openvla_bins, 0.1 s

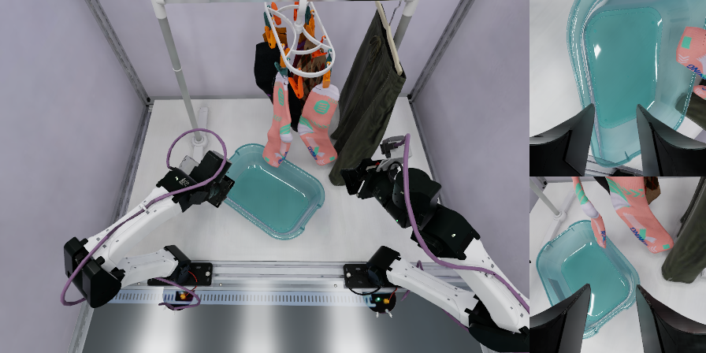R 219 -15 735, -36 -64 68, 92 -14 36, 43. L -115 40 895, 7 -8 99, 56 -82 -10, 42. Camera 962, -3 -49 -87

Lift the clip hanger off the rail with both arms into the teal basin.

121 118 122 135 131 128 124 131 113 118 138 139 128 123
